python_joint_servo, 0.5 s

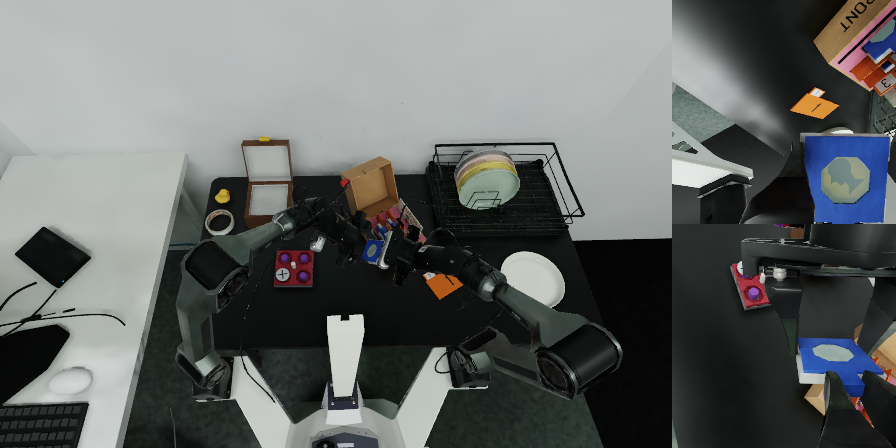R joints 26 65 -29 46 21 -85, 238 -119 250, 47 53 -71, 87 -39 28, 16. L joints -42 110 -78 -40 45 -80, 267 -80 217, -3 -59 -80, 87 -42 27, 61. Camera -167 10 1078, 51 -2 -86, -5 -100 -1
right.servo_j([0.459, 1.128, -0.515, 0.795, 0.375, -1.476])
right.gripper.move(0.016)
left.servo_j([-0.733, 1.923, -1.354, -0.699, 0.781, -1.390])
left.gripper.move(0.061)

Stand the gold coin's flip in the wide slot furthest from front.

right.servo_j([0.455, 1.127, -0.515, 0.799, 0.382, -1.486])
right.gripper.move(0.000)
left.servo_j([-0.733, 1.923, -1.354, -0.699, 0.781, -1.392])
left.gripper.move(0.078)
